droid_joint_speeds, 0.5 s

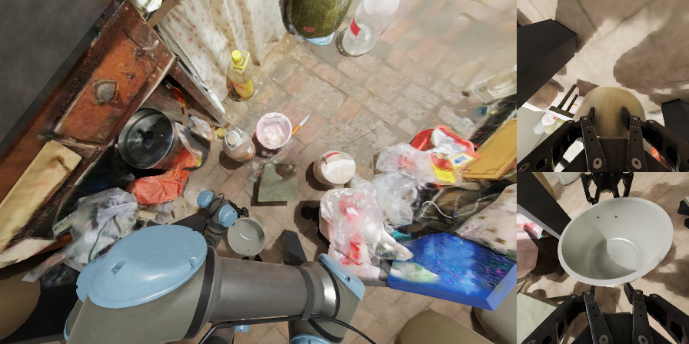R joints -11 -147 -117 -37 104 -127, 133 19 244, -36 -45 -82, -42 86 -29, 56. L joints -195 -157 -115 -20 131 34, -64 -84 223, 69 10 -72, -42 86 -28, 56. Camera 390 -126 1097, 2 13 -99, 22 -97 -12

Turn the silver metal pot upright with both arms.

[0.00, -0.04, 0.02, 0.02, 0.01, -0.01, 0.37, 0.00, -0.02, 0.02, -0.01, -0.01, -0.01, 0.37]
